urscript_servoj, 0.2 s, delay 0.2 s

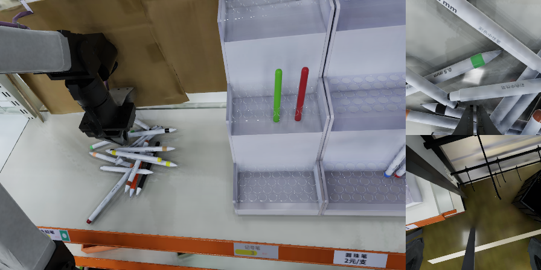R joints -13 75 91 -80 -6 -10, 275 -353 302, 45 1 -89, -1 -100 -2, 90. L joints 17 107 64 -48 0 0, 299 398 29, -2 0 -100, 28 -96 0, 2. Camera 57 6 550, 47 35 -81, 37 -91 -18
servoj([-0.2225, 1.3147, 1.5846, -1.3912, -0.1120, -0.1814]) # right
rq_move(0) # right
servoj([0.2891, 1.8637, 1.1142, -0.8405, -0.0012, 0.0030]) # left
rq_move(249) # left

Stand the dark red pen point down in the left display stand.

servoj([0.2225, 1.8561, 1.0809, -0.8146, 0.0083, -0.0506]) # left
rq_move(251) # left
